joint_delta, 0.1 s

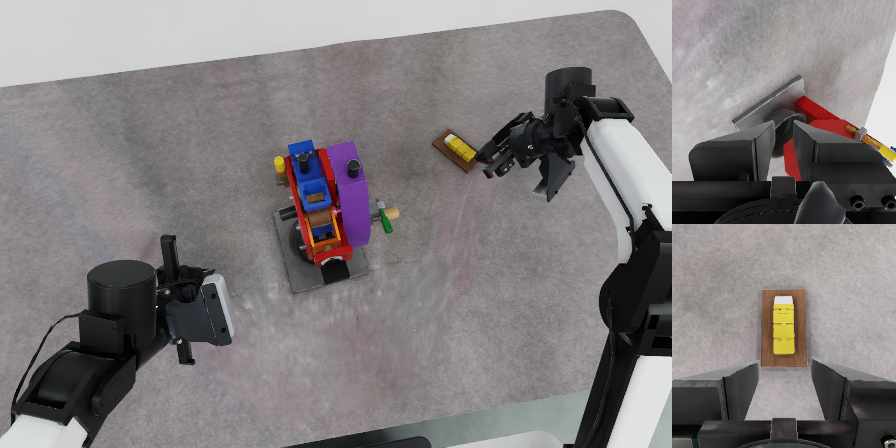R joints -11 135 114 -47 -21 139, 546 -342 63, 41 28 -87, 55 -83 -1, 43. L joints -21 80 58 -26 6 80, 354 148 155, 57 -34 -75, 77 -9 63, 15. Camera 162 1 748, 38 -6 -92, -16 -99 0

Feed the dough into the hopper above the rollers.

R500500500500500500501 L513486510478500396501
